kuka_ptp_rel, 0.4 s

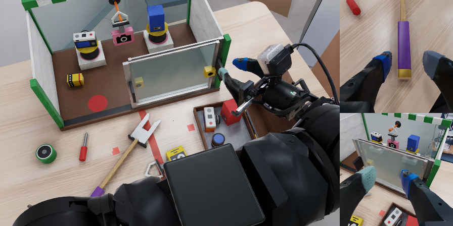R joints -44 40 18 125 38 12 -3, 268 -175 280, 90 39 -21, 40 -92 -1, 33. L joints 25 -54 25 68 -9 -26 -41, 153 218 51, 52 -66 -54, -78 -62 0, 38. Camera -51 66 787, 45 -16 -88, -34 -94 0

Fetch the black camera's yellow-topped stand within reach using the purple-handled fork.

R: GRIP(33.9)
L: PTP_REL {A1 -7.54, A2 4.64, A3 3.44, A4 -7.27, A5 4.10, A6 -1.75, A7 -0.94}
L: GRIP(38.7)
